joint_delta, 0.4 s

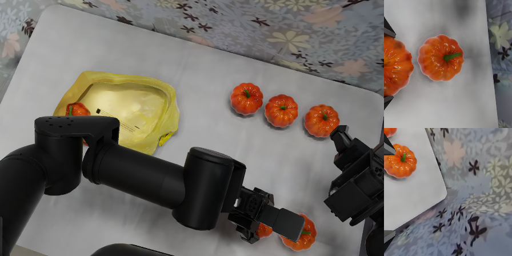R joints 10 -23 -3 -133 -75 53 -74, 400 -291 174, 64 -30 -71, -42 -91 0, 95. L joints -40 16 -86 -116 20 70 -20, 193 -144 54, -8 -49 -87, -98 17 0, 76. Camera 157 16 850, 25 8 -97, 29 -96 0

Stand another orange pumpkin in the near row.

R500500500500500500500501 L508501487526491468502520
